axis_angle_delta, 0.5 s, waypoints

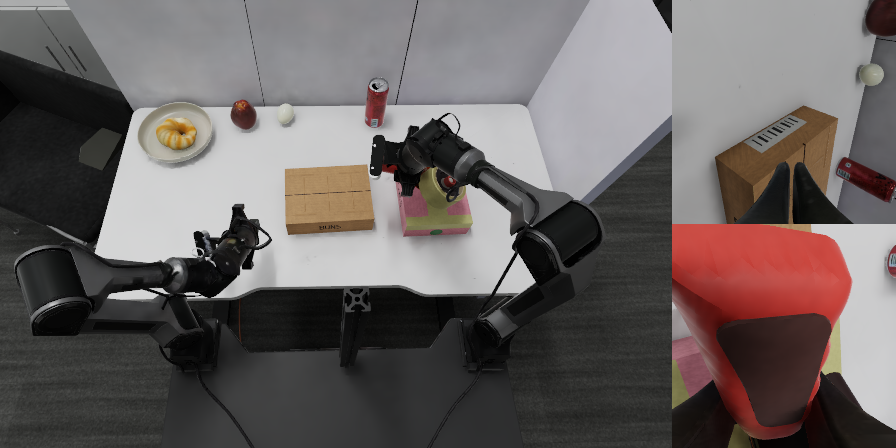R 333 -139 190, 39 5 -92, 92 -12 38, 32. L 228 194 125, 77 -12 -62, 63 6 77, 0. Camera -187 14 934, 46 -1 -89, 0 -100 1

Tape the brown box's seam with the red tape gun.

right position: 0.0 3.5 2.5; rotation: 0.73 0.14 -0.67 25.2; gripper: 0.0
left position: 0.1 0.1 -0.1; rotation: 0.10 0.38 -0.92 0.7
